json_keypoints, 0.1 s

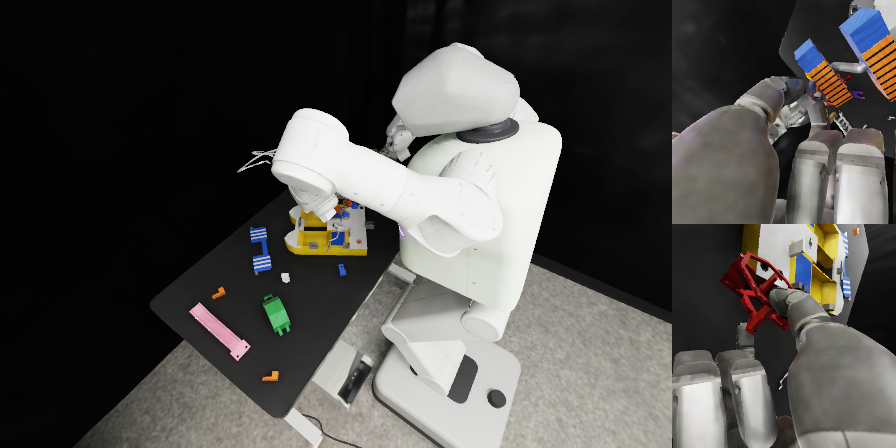R 371 -274 110, -21 83 -51, -26 46 85, 30, tips -46 -77 197, -45 -117 199, -24 -79 96, -4 -83 91, 16 -88 80. L 336 0 250, -47 -51 -72, 87 -41 -28, 11, tips -40 84 193, -41 103 193, -25 76 100, -5 79 94, 14 83 85. Camera -22 656 935, 36 -57 -74, -84 -54 0
{"right": {"points": [396.3, -373.4, 171.5, 377.4, -285.1, 88.6, 364.7, -262.1, 130.9], "thumb": [-46.1, -76.8, 197.3], "index": [-45.0, -117.2, 198.6], "middle": [-23.9, -78.6, 96.1], "ring": [-4.3, -82.6, 90.6], "little": [16.4, -88.1, 79.7]}, "left": {"points": [392.7, 60.6, 337.1, 349.5, -6.6, 246.2, 322.5, 6.3, 254.8], "thumb": [-40.1, 84.2, 192.8], "index": [-40.8, 102.7, 192.7], "middle": [-24.9, 76.5, 99.5], "ring": [-4.8, 78.7, 94.1], "little": [14.1, 82.5, 84.6]}}

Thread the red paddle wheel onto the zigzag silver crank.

{"right": {"points": [396.9, -364.1, 169.6, 373.6, -270.1, 96.6, 365.8, -255.1, 126.6], "thumb": [-46.1, -76.7, 197.3], "index": [-45.0, -117.1, 198.5], "ring": [-4.3, -82.5, 90.7], "little": [16.3, -88.2, 79.6]}, "left": {"points": [396.0, 54.8, 343.1, 345.6, -13.5, 257.7, 328.5, -4.7, 263.1], "thumb": [-40.1, 84.1, 192.8]}}
